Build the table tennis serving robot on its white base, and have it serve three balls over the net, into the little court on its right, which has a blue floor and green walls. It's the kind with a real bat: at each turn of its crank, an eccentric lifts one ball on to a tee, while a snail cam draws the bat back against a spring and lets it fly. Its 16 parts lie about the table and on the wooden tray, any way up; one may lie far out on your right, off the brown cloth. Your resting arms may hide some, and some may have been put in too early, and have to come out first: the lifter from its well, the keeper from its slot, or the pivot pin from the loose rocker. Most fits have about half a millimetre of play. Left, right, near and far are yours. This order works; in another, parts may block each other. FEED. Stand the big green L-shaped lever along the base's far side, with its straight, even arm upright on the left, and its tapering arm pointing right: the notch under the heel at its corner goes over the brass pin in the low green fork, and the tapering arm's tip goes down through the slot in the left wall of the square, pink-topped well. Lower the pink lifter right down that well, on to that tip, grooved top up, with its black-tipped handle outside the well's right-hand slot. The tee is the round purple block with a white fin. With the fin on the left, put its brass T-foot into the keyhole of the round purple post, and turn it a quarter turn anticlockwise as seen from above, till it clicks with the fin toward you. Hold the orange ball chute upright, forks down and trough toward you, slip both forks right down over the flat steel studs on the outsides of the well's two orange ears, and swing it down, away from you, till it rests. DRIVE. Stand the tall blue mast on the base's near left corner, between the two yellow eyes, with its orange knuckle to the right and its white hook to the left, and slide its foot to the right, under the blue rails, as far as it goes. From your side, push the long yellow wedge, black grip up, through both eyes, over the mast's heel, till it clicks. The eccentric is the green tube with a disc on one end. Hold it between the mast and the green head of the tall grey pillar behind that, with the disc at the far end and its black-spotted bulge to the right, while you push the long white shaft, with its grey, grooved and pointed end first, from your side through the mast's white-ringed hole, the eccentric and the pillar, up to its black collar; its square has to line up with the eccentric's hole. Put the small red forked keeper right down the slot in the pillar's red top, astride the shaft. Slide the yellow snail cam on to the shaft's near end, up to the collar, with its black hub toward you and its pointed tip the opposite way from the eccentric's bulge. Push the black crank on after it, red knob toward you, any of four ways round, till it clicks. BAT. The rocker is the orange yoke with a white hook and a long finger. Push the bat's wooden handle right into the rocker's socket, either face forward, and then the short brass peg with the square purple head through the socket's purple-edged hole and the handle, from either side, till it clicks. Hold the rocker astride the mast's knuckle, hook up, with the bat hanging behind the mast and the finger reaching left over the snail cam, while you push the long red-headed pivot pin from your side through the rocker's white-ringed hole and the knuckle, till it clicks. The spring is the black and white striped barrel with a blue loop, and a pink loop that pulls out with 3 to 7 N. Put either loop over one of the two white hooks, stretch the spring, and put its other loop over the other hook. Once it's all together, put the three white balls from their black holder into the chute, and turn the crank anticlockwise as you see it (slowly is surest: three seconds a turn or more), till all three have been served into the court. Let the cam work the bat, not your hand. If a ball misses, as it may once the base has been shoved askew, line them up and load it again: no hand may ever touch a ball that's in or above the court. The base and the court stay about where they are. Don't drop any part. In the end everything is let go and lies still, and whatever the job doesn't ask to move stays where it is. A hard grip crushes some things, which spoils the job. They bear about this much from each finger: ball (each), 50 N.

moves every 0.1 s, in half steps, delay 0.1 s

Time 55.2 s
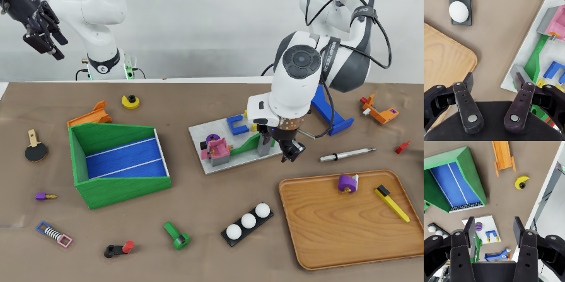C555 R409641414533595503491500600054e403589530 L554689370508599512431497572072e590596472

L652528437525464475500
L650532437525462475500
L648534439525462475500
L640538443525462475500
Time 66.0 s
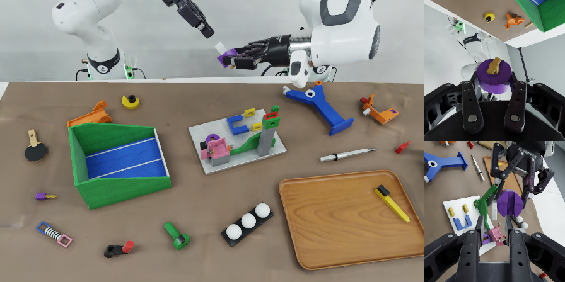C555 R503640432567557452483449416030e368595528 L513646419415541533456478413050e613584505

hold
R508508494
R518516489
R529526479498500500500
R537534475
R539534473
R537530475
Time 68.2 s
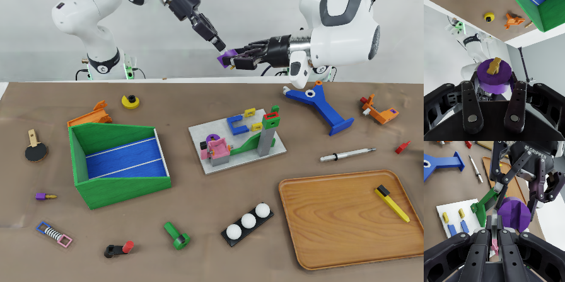C555 R511647427568556452483448416009e379588520 L513646419415541533456477413050e613584505

R498504500500500500492
R498504500500500500492
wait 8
L500498500500500500515
L500498500500500500515
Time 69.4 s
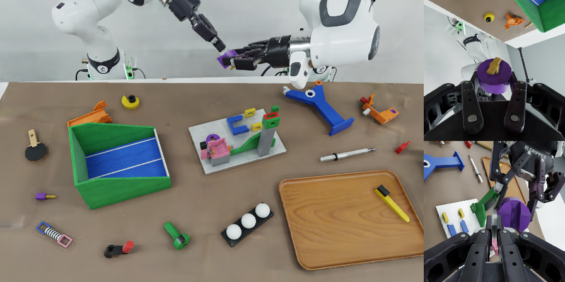C555 R511647427568555452483448416009e379588520 L513647419415541533456477413050e613584504

L500498500500500500515
L502498502500500500510
R502492500 L502502502
R504488500 L502504504
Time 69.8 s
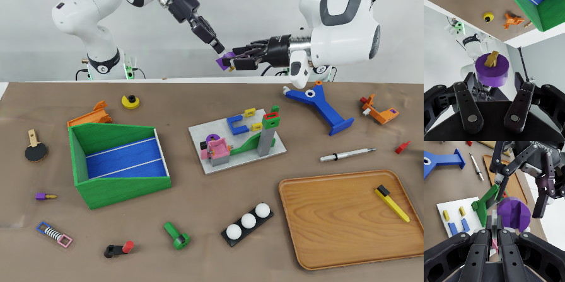C555 R510649427567556452484448416009e379588520 L513646419415541532456477413064e613584504

R504488500 L502504504
R504488500 L502504504
R504488500 L502504504
R502490500 L502504504
R502494500 L502504504
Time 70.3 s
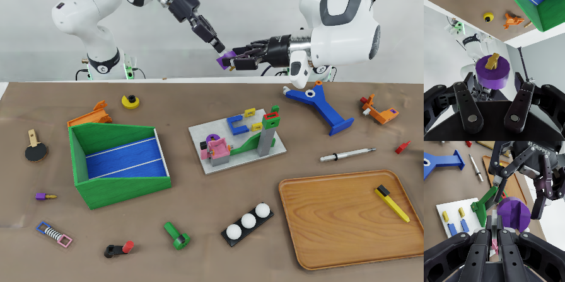C555 R510647427568556452483448416009e379588520 L513646419415541532456477413064e613584504

L520496497
R500498502 L536486487
L569470476
L593456467496502496500
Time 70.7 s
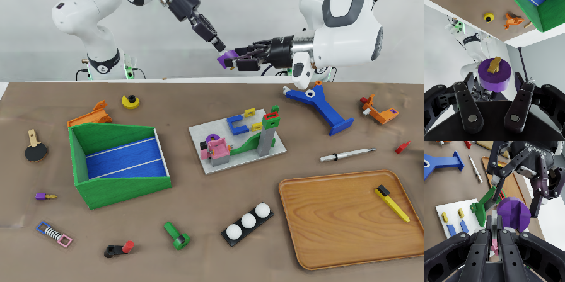C555 R511647426568555452483448416009e379588520 L516645417414540532457478413064e613584505

R500514496510504502492 L631452466484504485500
R500526488518508503492 L659452473477506475500
R503542478532518505492 L678462492469506465500
R507552470546526506492 L690472508465506457500
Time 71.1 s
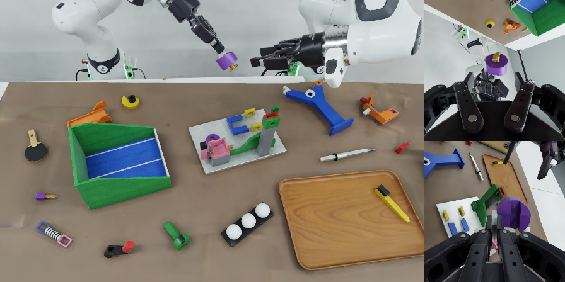C555 R510648426566558453483450415009e380588519 L533640412417546531454475415064e615584507

R511562460558536506492 L691486524466504449500
R514566450566546508492 L691496536468502445500
R516570446570554512492 L691504544472500443500
R520572449572560514492 L691510548476498441500
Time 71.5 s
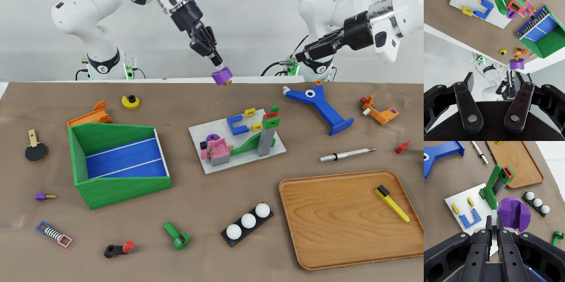C555 R508658420554575461468476408009e387586515 L566638415435572522445475420064e619586519

R524572451570564516492 L685514548480494441500
R526572453565568518492 L678516550484492441500
R523572455561570522492 L661516545490492450500
R521572455557572526492 L647514543493490456500
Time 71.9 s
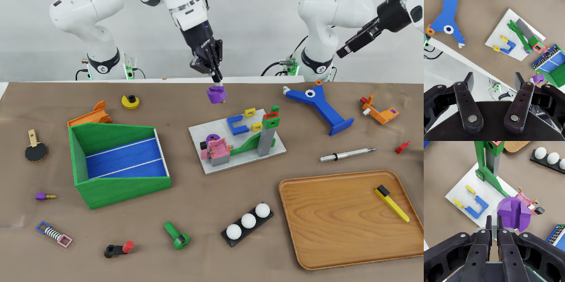C555 R509667415535590475441501419009e399584507 L593640420456589514442484420064e620588529

R520576453551574530492 L623512534495492464500
R518578453547574534492 L607510528497494470500
R519582457541570533492 L571508520497498478500
R519584461537566533492 L546504513496500486500
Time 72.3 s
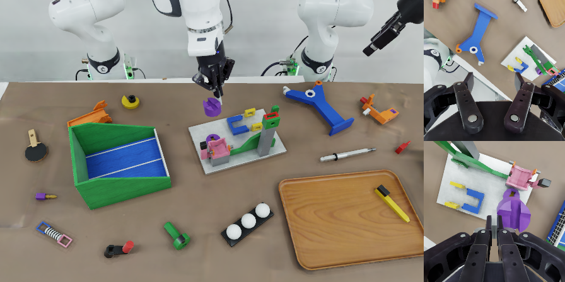C555 R509678409513599490416505447009e412585493 L608641424468594512444492417064e619589534

R519590467525550525492 L528504511496502490500
R519596473517536519492 L522502511496504490500
R515588480510522510492 L520502511496504490500
R510578488506512508492 L520502511496504492500
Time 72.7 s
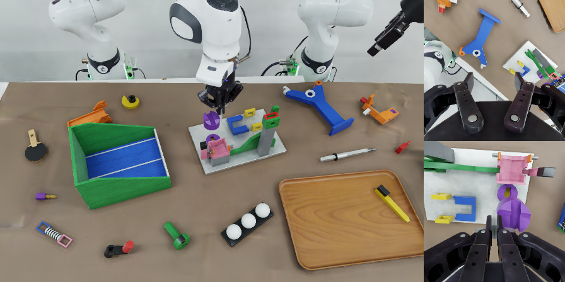C555 R511691405502600499406501465009e420589480 L610641424470595512444493417064e619589534

R508548492502508504492 L514502510498504494500
R508526494498506502492 L508500508
R508512494498506500492 L504500504
R508506496498506500492
